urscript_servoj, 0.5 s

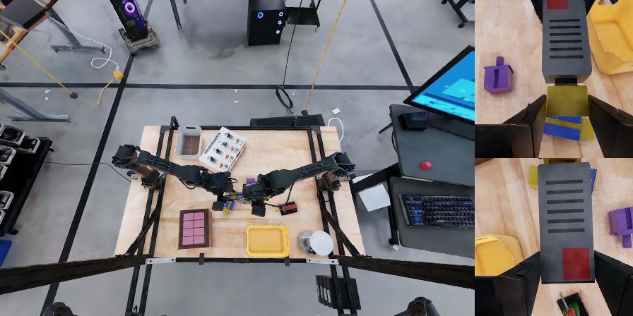R joints 17 106 92 -61 0 28, -108 -68 157, -6 23 -97, 98 -17 -10, 44. L joints -9 92 58 -14 3 -3, -91 40 142, -18 -66 -73, -98 17 9, 35. Camera -296 20 1054, 40 0 -91, 1 -100 0
servoj([0.2911, 1.8579, 1.6128, -1.0707, 0.0056, 0.4901]) # right
rq_move(114) # right
servoj([-0.1649, 1.6066, 1.0153, -0.2359, 0.0580, -0.0547]) # left
rq_move(144) # left

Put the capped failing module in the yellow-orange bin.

servoj([0.2919, 1.8561, 1.6112, -1.0644, 0.0061, 0.4865]) # right
rq_move(160) # right
servoj([-0.1637, 1.6362, 1.0506, -0.2372, 0.0593, -0.0548]) # left
rq_move(189) # left
